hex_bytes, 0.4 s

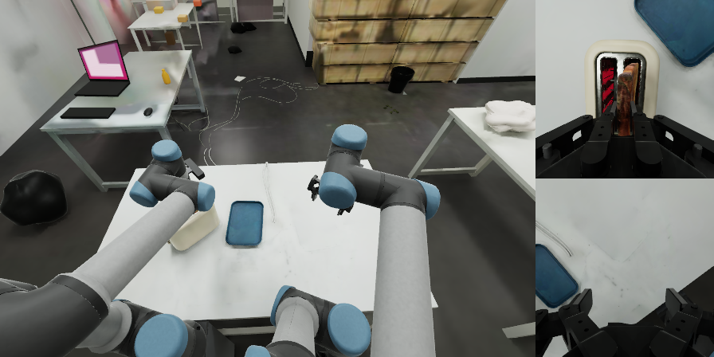R 188 621 422, 0 100 2, 79 1 -61, 85. L -327 730 526, -8 99 10, 70 12 -71, 13. Camera 973, -1 75 66, 100 1 0

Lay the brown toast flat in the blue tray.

8008008008008008000008788326FE7E57EC89DD84
